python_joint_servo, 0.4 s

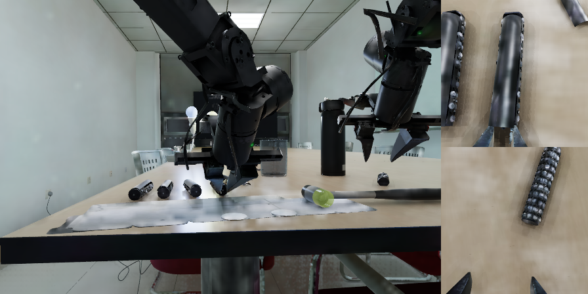R joints 1 112 82 -24 6 11, 502 -309 68, 57 -8 -82, -20 -98 -4, 40. L joints -46 134 101 -28 -37 -48, 448 -8 17, 68 15 -71, 22 -97 1, 10. Camera -46 -13 97, 100 2 -2, 2 -100 -1
right.servo_j([0.024, 1.947, 1.436, -0.422, 0.107, 0.194])
right.gripper.move(0.040)
left.servo_j([-0.805, 2.340, 1.764, -0.492, -0.645, -0.846])
left.gripper.move(0.010)

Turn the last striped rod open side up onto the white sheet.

right.servo_j([0.052, 2.022, 1.559, -0.499, 0.281, 0.388])
left.servo_j([-0.805, 2.340, 1.765, -0.495, -0.645, -0.846])
